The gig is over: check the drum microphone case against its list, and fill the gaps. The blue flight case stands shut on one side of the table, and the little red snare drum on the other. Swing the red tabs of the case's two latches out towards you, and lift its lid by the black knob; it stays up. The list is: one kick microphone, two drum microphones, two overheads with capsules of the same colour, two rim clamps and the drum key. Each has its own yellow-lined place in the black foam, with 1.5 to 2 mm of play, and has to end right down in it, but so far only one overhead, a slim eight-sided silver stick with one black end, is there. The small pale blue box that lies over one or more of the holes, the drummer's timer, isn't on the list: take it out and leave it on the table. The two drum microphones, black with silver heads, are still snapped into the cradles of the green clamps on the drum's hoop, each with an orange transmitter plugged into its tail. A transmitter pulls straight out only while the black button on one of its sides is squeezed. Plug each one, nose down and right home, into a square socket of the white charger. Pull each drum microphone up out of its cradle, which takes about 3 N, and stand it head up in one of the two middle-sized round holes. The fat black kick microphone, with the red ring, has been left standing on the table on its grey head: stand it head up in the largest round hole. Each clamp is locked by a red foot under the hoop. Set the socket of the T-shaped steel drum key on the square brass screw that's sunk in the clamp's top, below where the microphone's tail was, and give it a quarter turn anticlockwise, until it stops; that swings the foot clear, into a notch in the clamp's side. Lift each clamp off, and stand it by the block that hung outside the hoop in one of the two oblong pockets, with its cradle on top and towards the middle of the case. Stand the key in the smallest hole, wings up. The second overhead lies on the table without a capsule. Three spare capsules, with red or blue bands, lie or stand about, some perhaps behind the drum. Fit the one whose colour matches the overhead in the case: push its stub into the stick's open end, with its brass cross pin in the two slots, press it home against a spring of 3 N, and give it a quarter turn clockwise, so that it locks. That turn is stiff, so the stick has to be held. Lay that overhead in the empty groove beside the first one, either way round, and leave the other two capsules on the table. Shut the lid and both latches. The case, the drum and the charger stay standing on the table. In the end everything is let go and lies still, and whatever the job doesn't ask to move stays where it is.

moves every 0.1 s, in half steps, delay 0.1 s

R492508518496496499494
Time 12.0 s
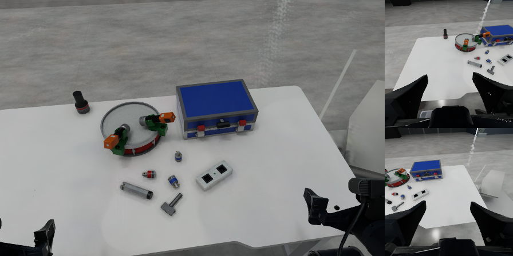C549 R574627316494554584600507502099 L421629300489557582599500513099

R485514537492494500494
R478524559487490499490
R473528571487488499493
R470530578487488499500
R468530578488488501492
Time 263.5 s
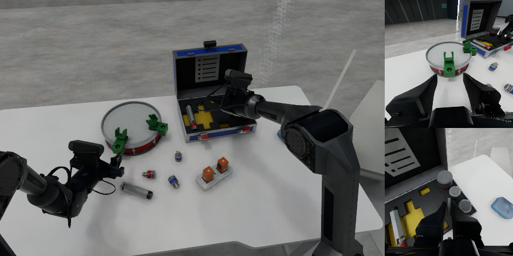C549 R539662414520573565594504467008 L443662367519541589598500479056

R495506503499496496492
R495508503
R495510503
R497512503
R497508503
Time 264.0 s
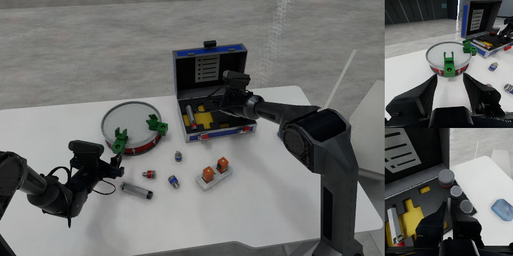C549 R539663414520574565595501469008 L443662367519541589598500479056

R497504503
R497502503
R497502503
R497504503
R497502503
R497500503
R496500501
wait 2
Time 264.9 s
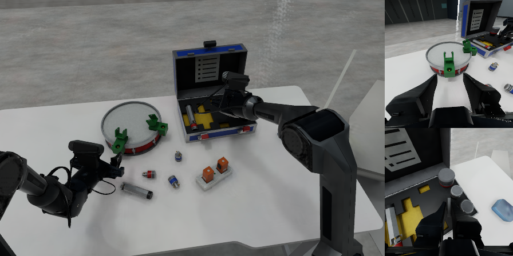C549 R539663414520574565595500470008 L443662367519541589598500479056

hold
hold
R498500500500500500514
R499500502500500500508
hold
R499490502
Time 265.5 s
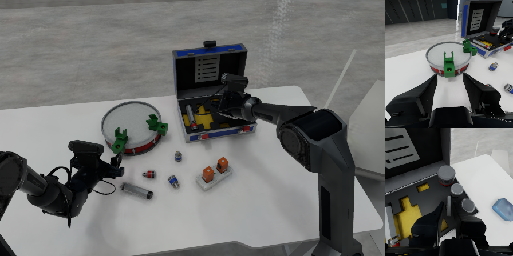C549 R539665413521574564595499470016 L443662367519541589598500479056

R499484504
R499486504
R499486504
R499488504
R499490502
R500494502
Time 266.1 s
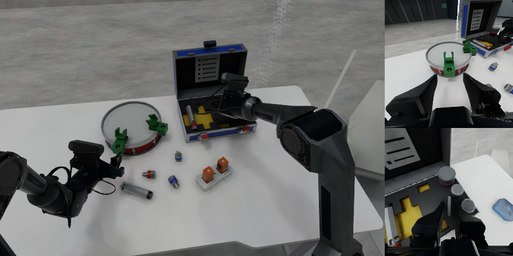C549 R538664414521574564595500469016 L443662367519541589598500479056

hold
hold
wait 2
L504504507500502500494
L506508515500502500494
L509512527500502500494
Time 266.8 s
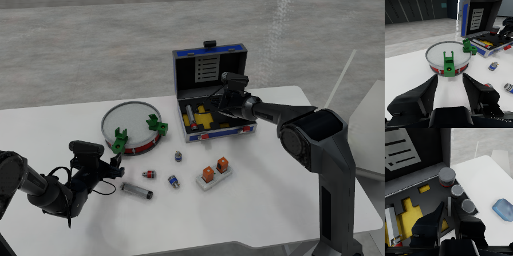C549 R538664414521574564595500469016 L443663366519541589598500479053

L511508534
L509506535
L509502527
L508502523
L508502523
